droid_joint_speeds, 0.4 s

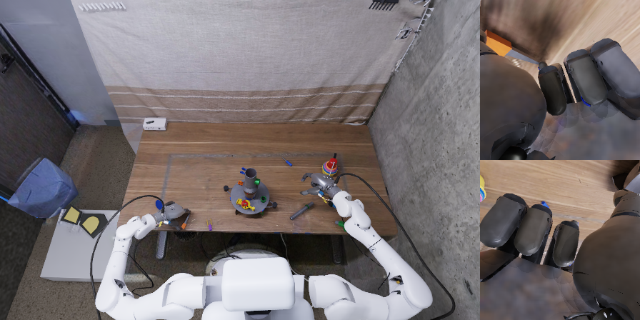R joints -88 -71 24 -128 5 -21 22, 491 -257 209, 8 45 -89, -96 28 5, 58, tips -56 -131 234, -56 -199 235, -22 -142 136, 2 -144 130, 17 -149 127. L joints 76 65 -8 -89 43 -47 -6, 399 357 19, -4 0 -100, 95 -32 -3, 72, tips -81 130 215, -84 217 215, -40 150 120, -16 154 117, 1 158 112. Camera -108 40 1402, 54 1 -84, -1 -100 -2

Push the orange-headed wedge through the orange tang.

[0.00, 0.00, 0.00, 0.00, 0.00, 0.00, 0.00, 0.37, 0.000, 0.000, 0.000, 0.000, 0.000, 0.000, 0.000, 0.000, 0.000, 0.000, 0.000, 0.000, 0.000, 0.000, 0.000, -0.89, -0.02, 0.62, 0.58, 0.65, -0.77, 0.55, 0.69, 0.000, 0.000, 0.000, 0.000, 0.000, 0.000, 0.000, 0.000, 0.000, 0.000, 0.000, 0.000, 0.000, 0.000, 0.000]
